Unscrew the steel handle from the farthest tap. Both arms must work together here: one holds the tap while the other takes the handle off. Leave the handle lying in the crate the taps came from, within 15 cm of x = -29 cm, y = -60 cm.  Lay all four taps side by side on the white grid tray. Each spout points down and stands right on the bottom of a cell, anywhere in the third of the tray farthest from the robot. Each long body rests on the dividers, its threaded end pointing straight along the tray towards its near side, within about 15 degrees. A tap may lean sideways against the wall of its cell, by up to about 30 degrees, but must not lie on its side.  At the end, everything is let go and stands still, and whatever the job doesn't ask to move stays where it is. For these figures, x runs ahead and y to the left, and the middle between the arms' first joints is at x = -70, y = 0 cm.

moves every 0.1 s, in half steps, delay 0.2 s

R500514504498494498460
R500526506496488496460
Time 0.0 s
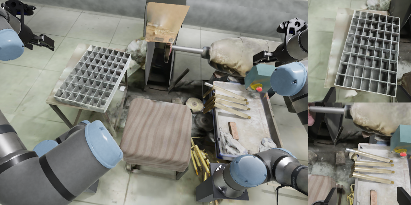C556 R617629382502587548600501494087 L387627399504587548600499494088

R499566516490470492460
R497600524483456489490
R496648536475434481464
R496684544471416477480
R496712550467404474490
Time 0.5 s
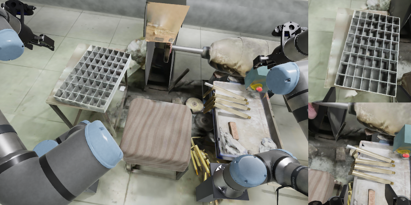C556 R617635383500589545600498504052 L387627399504587548600499494088

R497730554463396472490
R499738554461392472500
R499744554461390472500
R499746554461390472500
R499746554461390472500
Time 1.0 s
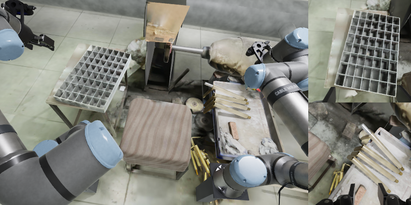C556 R616666391495596527585489552037 L387627399504587548600499494088

R502742550463398474500
R506738546465404474500
R512724535471422479500
R519710525477440483500
R523686515485458489500
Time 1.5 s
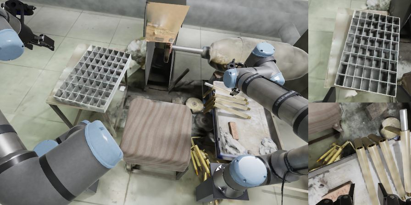C556 R617702400501600506544494590037 L387627399504587548600499494088

R526666507490474492500
R524630503494484496500
R522600499496492498500
R516564499
R510538498
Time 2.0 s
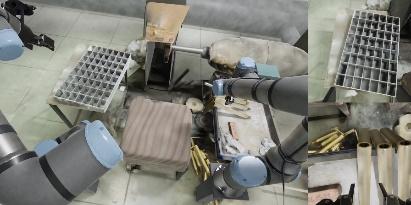C556 R620728402506600499523500597037 L387627399504587548600499494088

R506520498
R504510498
R502506498
R502504500
hold
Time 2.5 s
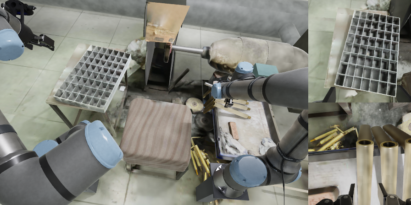C556 R621734402506600498522500598037 L387627399504587548600499494088

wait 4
R498510498
R498518496
R496528496
R496538492
R496540494
R498540496
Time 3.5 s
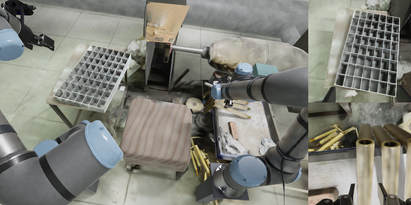C556 R621736402506600498522500598037 L387627399504587548600499494088

R498538496
R500538498
R500538498
R500538498
R500534498
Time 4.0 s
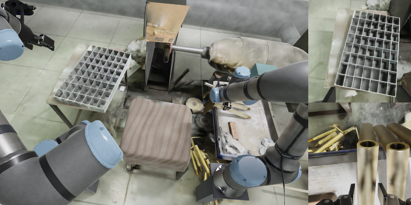C556 R621742402506600498522500598037 L387627399504587548600499494088

R500530498
R500520498500500500462
R500512498500500500462
R500506498500500500462 L506504502500502500462
R500504498 L510508502500504498462
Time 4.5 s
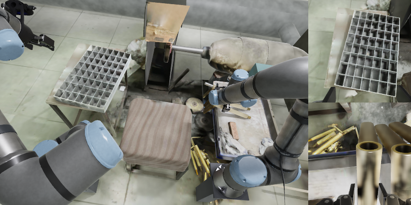C556 R621747402506600498522500598037 L387627399504587548600499494088

R500500496500500500471 L526518505500508498462
R500498496500500500471 L542528506502512496490
R498486496500500500471 L565544511502518494470
R494474498 L583556514504524492486
R488438501 L605570517504530490500
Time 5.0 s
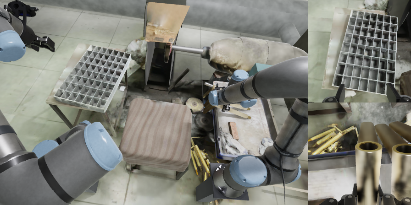C556 R621747402506600499522500598028 L389629399506587548600498491057

R480406503 L621582518503534488500
R468360508 L633590520503538488500
R460322510 L641594521503540488500
R441306513500512500490 L643598521503540486500
R423298516500524500490 L645600521503540486500
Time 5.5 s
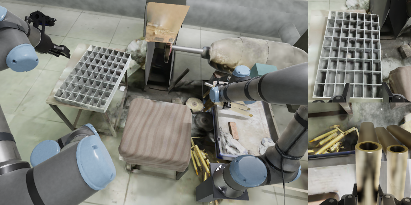C556 R619737402506600498522500598028 L405640402518586548597493476050

R399326519500546500490 L647600521503540486500
R381356520500564502490 L647600521503540486500
R361400523500584502490 L647600519503542486500
R347432525500598502490 L647600519503542486500
R337456526500608500490 L647600519505542486500
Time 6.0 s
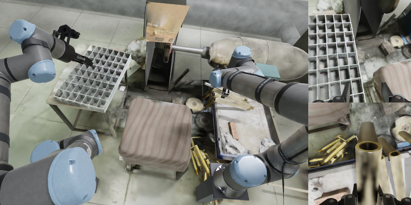C556 R607711404506600497538501593028 L426654405533583544589487457050

R333470528498614500490 L647600519505542486500
R329480528498618500490 L649596517503540486500
R329484528498620500490 L651594515503538486500
R329486528498620500490 L655590513503534488500
R327486528498620500490 L657586509504530490500
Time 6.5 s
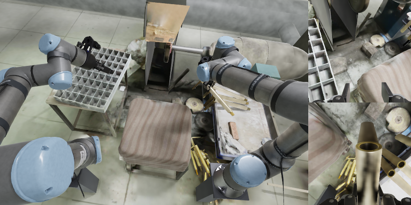C556 R584704408503600494581501559028 L448669409548579537577483438050

R327486528498620502490 L660580506502526490500
R327486528498620502490 L662576502502524492500
R327486528498620502490 L664568500502520494500
R327486528498620502490 L666562498502516494500
R333486528498616502490 L662554496502512496500
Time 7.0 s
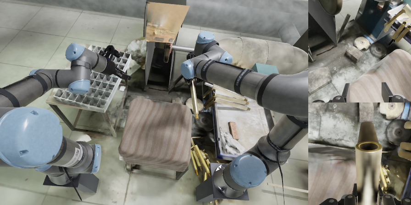C556 R559702413499600493600501500028 L471682410558576530565479427050

R339486526498612500490 L660548492502508498500
R357486523498598500490 L646540491
R375488520498584500490 L634532492
R403490515498564502490 L612526493
R426492512500548502490 L594520494
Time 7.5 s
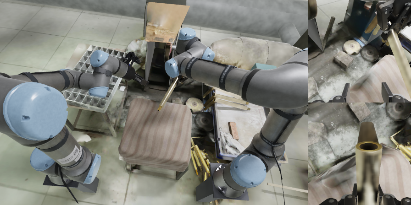C556 R535701417495600494583501444028 L495690410561575527560479423050

R452494506500530502490 L570516495
R470496503500518502490 L552512496
R482496501500510500490 L534508498
R490496500 L520504499
R492496500 L512502499
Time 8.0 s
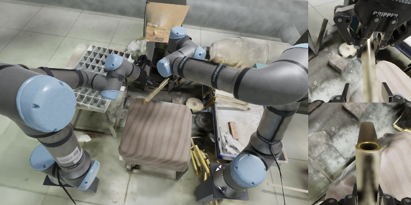C556 R525700419493600495567501426028 L508693409561575527560479423050

R496498500 L506500500
R496498500
R496498500
R496498498
R496498498
R498498498 L510510506498500498500
L518520509
L533540516498500496500
L545558522496500494500
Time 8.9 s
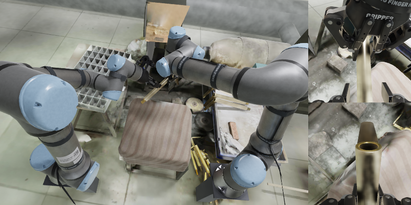C556 R524700419493600495566501425028 L510693409561575527560479423050

L545558522498500494500
L543554520498500494500
L531538513498500496460
L518524507498500498460
L510512504498500498460
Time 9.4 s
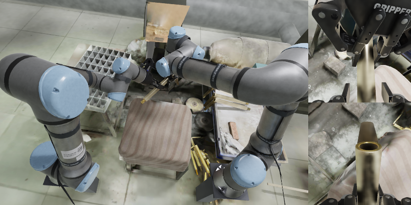C556 R524700419493600495566501425028 L516700412563574526559476423050

L504506502
L502502500500502500460
L500502502500500500472
R498500500500500502521 L500502502500500500472
R498498500500500502521 L500502502500500500472
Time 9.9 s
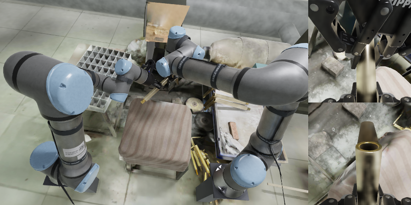C556 R524700419493600495566501425028 L518702412563573525559475423028

R500486500500500502521 L500502500
R500474502500500502521 L498500500
R506444504500498500517
R510420506
R526418505500486500486 L486498505
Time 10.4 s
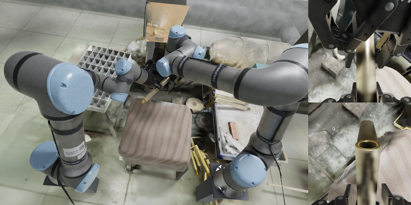C556 R524698419492600495566501425048 L518703412563573525559475423028

R540424504500476500486 L475496511500498500490
R568456501500456500486 L439494525500492498490
R592486498500438500490 L406490539500488498490
R618514494500418500500 L360486555500480498490
R640534489502404500500 L325484568498476498490
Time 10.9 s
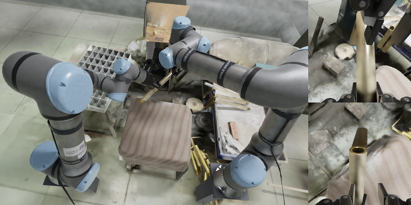C556 R528688419493600495573501431036 L514703414563573526560475424028

R654546489502392498500 L299482578498472498490
R664550488502386498500 L282480585498470496490
R666552488502384498500 L274480587498470496490
R668554488502382500500 L270480587498470496490
R670554488500382500500 L268480589498470496490
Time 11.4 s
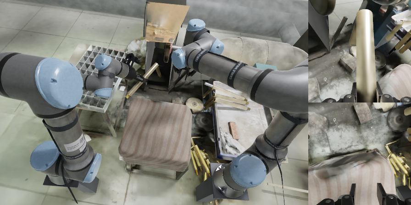C556 R548692418497600493597502475035 L489701424560573533569474432028

R670556486500382500500 L268480589498470496490
R670556486500382500500 L266478589498468496490
R670556486502382498500 L266478589500468496490
R670554486502382498500 L266476589500468496490
R670554488502382498500 L266476589500468496490
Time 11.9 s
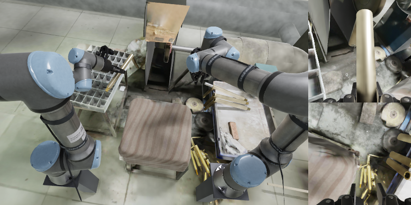C556 R571699416501600492596502529035 L458698436556572540577472443028

R670554488502382500500 L266478589500468496490
R670554486500382500500 L266478589498470496490
R664564486500388500500 L266482589498470496490
R658572486500394498500 L264482589498470496490
R640596487500412498500 L276492585498472498490
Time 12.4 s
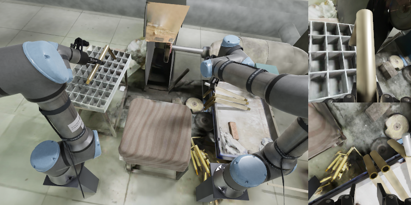C556 R596707414505600495561501579035 L423695450550571549585470457028

R624616490500428498500 L286502580498476498490
R596626491500450500500 L313516571500482498490
R574628492500468500500 L337528562500488498490
R552608494500482500500 L376530546500494498490
R536586494500492500500 L408530534
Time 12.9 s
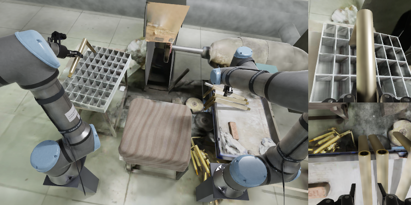C556 R617720413507600499517500599035 L390694463544572555590469469028

R522558495 L441522521
R514536497 L467514512
R508522498 L482508507
R506512498 L492502502
R504508498 L496500502
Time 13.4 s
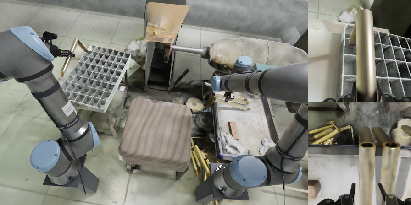C556 R623733412506600499510500600035 L374698469543571556590468472028

R504506498
R504504498
R504504498
R504504498
R502504500
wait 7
R502508500 L502510502498500502490
R502518500 L502520504
R502530500 L502538504496500502490
R502538500 L504550504
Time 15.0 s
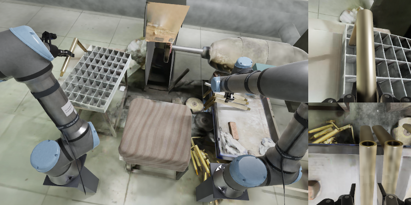C556 R623735412507600499510500600035 L373698469543571556590468472028

R502542498 L502560502
R502540498 L502568502
R502540498 L504564500
R502538498 L502558500
R504538498 L502548500
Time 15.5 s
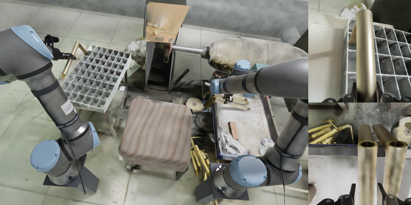C556 R624739413507600499510500599035 L373704470542572555591468472028

R504538496 L502540500
R502534496 L502528498500500500522
R502530496 L502518498500500500522
R502520498500498500464 L502510498500500500522
R500514498500498500464 L502506498500500500522
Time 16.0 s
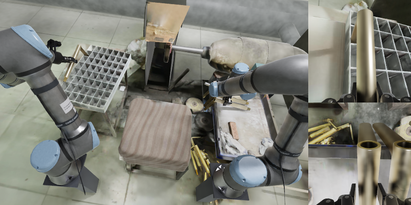C556 R624745413507600499510500599035 L373712470542572555591468472028

R500508498500498500464 L498494496500500500521
R500504498 L496486490498500500507
R500502496500500500472 L487462481
R500502496500500500471 L481438471
R498490496498500500471 L486420459
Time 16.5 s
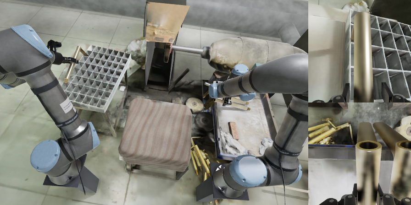C556 R624747413507600500509500600028 L373713470542572555591468472050

R494476496 L496410450500502502500
R486438497 L527418443502506502500
R478400501 L557430439502510502500
R464350506 L601448433502516502500
R456314506502502500490 L635460427502520504500
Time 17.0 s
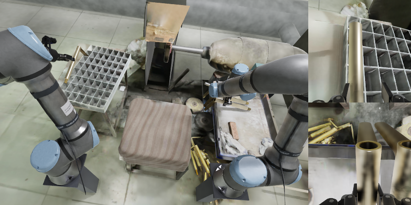C556 R624745412507600499510501600028 L373702464542573554591469471050

R434300507502516500490 L664470422502524504500
R414296506502530500490 L680474419502526504500
R390330507500554500490 L688478417502526504500
R370364506500574500490 L692478417502526504500
R354408507500592500490 L692478417502526504500
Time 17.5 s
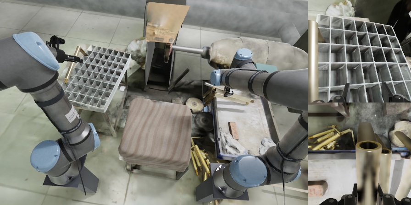C556 R617719413507600499515500599028 L392695453547573551588470462050

R342438508500606500490 L692478417502526504500
R334460508500614500490 L692480415502528504500
R330472508498620500490 L694480415504528504500
R328478508498622500490 L694480415504528506500
R326484508498624500490 L694480415504526506500
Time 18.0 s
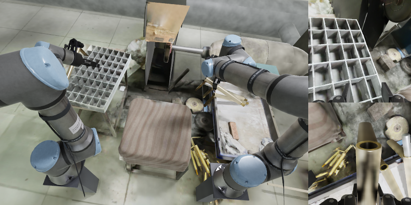C556 R595706415506600496559500581028 L421692441552573545582472450050

R326484508498624500490 L694478415502526506500
R326486508498624500490 L694478415502526504500
R326486508498624500490 L692478415502526504500
R324486508498624500490 L692478415502526504500
R324486508498624500490 L692480415504528504500
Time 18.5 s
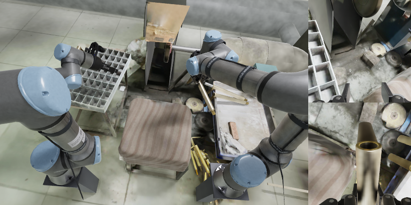C556 R570703416502600493596501529028 L450689429556574538575475438050

R324486508498624500490 L694480415504528504500
R330486508498620500490 L694486421504526504500
R334486508498616500490 L695494425502524504500
R352486509500602502490 L683512437502518504500
R370488506500590502490 L672526448502514502500
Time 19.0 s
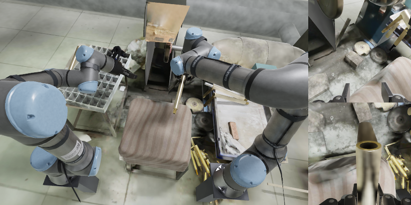C556 R547702418497600492596500472028 L476686418559574532567478429050

R400490505500570502490 L644536463502510502500
R424492504500552500490 L623540474
R450494502500534500490 L591536484
R470496501500520500490 L568530489
R482496501500510500490 L542520494
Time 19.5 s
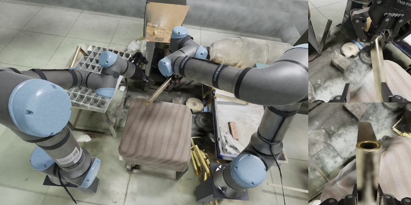C556 R528700419494600494572500430028 L502689410561574528561479423050

R490496500 L526512497
R494498500 L514506499
R496498498 L506504500
R496498498
R496498498
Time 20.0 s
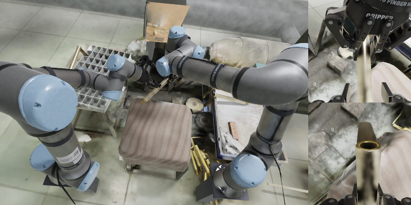C556 R525700419494600495566500425028 L510693409561575527560480423050

R498498498
hold
L508512504
L516522507
L533542514498500498500
L545560522
L547560524
L543556522500500496500
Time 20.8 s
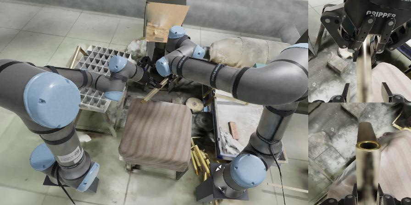C556 R524700419494600495566500424028 L512696410561575527560479423050

L531540515500500498460
L518524509500500498460
L510514506500500498460
L504506502
L502502502500500500460
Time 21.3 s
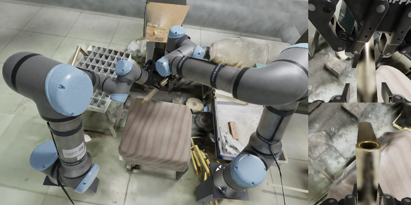C556 R524699419493600495566500425028 L517703412562574527560478423046

L500500502500500500472
R500500500500500500521 L500500502500500500472
R500500500500500500521 L500500502500500500472
R500488500500500500521
R500474500500500500521
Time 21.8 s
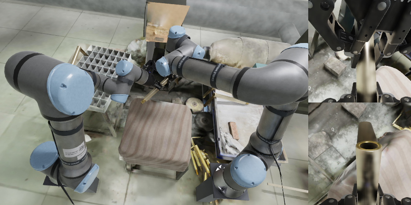C556 R524699419494600495566500425028 L518703412562574527560478423028

R504444504500498500517
R508416506
R524416507500486500494 L490498504500498500490
R540424508500476500494 L480496509
R570458509500454502494 L451494520500492498490
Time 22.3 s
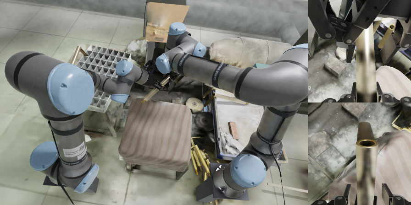C556 R525694419494600495566500425049 L518703413562574527560478423028

R592488508500436502490 L425492530498488498490
R621514508500416502500 L388486545498482498490
R640534505500402500500 L357484559498476496490
R654546505502392500500 L331482570498472496490
R664550506502386500500 L313480575498470496490
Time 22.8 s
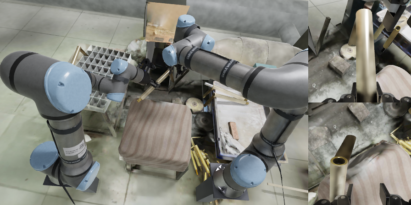C556 R535688420494600493583501444041 L509703416561574529563477426028

R666552506502382500500 L306478579498468496490
R669554508502382500500 L300478580498468496490
R670554506502380500500 L298478582498468494490
R670554506502380500500 L296478582498468494490
R670554506502380500500 L296478582498468494490
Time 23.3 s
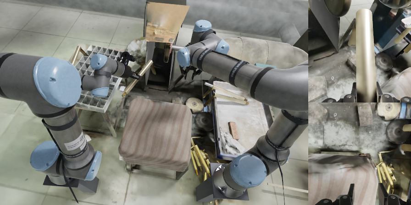C556 R559695421499600492600501500039 L482700428557573538573475437028

R670554506502380500500 L296478582498468496490
R670554506502380500500 L296478582498468496490
R670554506502380500500 L296478582498468496490
R670554506502380500500 L294476584498468496490
R670556506502380498500 L294476584498468494490
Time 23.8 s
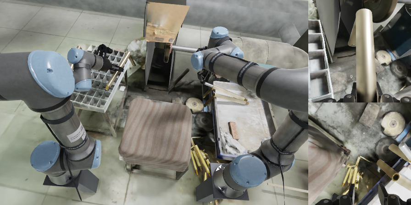C556 R584703422503600494581501559039 L452697441552572546582472450028

R664566506500386498500 L296480584498468494490
R660574504500392498500 L298484582498468494490
R642596503500410498500 L311498575498474496490
R626616502500426500500 L323510569498478496490
R600626499500450500500 L349522557498486498490
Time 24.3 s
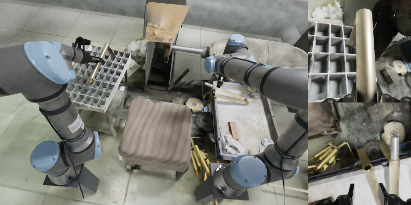C556 R608711423506600498533500594039 L421694453546572553589469465028

R578628498500468500500 L370530548498490498490
R554608497500482500500 L402528537
R538588496500490500500 L429526527
R524560497 L455518516
R514538497 L474510509
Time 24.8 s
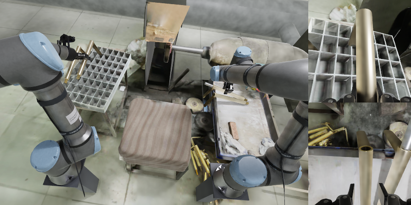C556 R622728423506600500507500600039 L400697462542572556591468472028

R508522498 L486506505
R506512498 L494502502
R504506498
hold
hold
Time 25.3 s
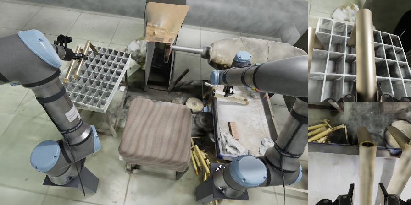C556 R624734423506600500505500600039 L395699464542572556591468473028

hold
hold
hold
hold
R498498502
R498498502
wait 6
R500508504 L502510504
R502520504500502500500 L504520506500502498490
R502530504 L504536508
R504542502 L506550508
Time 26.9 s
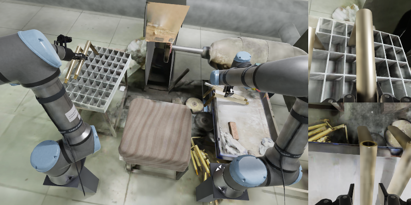C556 R624734423506600500505500600039 L395699464542572556591468473028

R504544502 L504560508
R504544500 L504570504
R506542496 L504566502
R506542494 L504562500
R506542494 L504550500
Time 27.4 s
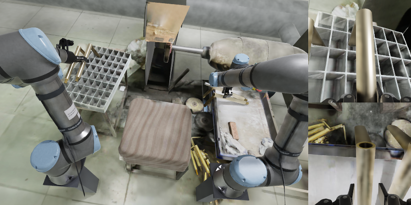C556 R625739424506600500506500600039 L395706465543571555590467472028

R506542494 L504542500
R506538494 L502530500500502500522
R504534494 L502518498500500500522
R504526494498502498461 L500510498500500500522
R504518496498502498461 L500506498500500500522
